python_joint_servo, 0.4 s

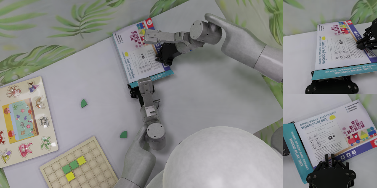R joints 39 47 -57 -86 24 39 41, 472 -155 51, 25 45 -86, 89 -45 2, 8. L joints -4 6 58 -82 -24 6 43, 432 -52 21, 89 -18 -41, -19 -98 0, 23. Camera 120 92 1124, 23 -11 -97, -44 -90 0
right.servo_j([0.686, 0.825, -0.989, -1.499, 0.415, 0.685, 0.707])
right.gripper.move(0.008)
left.servo_j([-0.077, 0.100, 1.015, -1.428, -0.411, 0.113, 0.747])
left.gripper.move(0.023)

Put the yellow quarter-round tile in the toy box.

right.servo_j([0.681, 0.820, -1.000, -1.493, 0.413, 0.688, 0.714])
right.gripper.move(0.010)
left.servo_j([-0.110, 0.111, 1.050, -1.417, -0.451, 0.102, 0.769])
left.gripper.move(0.012)
